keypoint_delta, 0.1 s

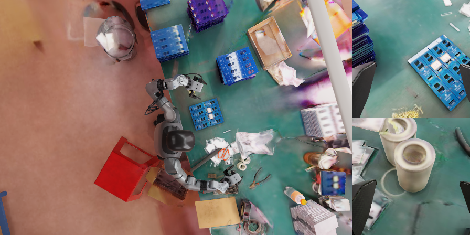R 299 1950 -318, 65 60 46, 56 3 -83, 82. L 77 1781 164, 74 59 -32, -39 -1 -92, 82. Camera 2019, -4 100 1, 100 4 0

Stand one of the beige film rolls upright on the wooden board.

R504491501502495502504493503
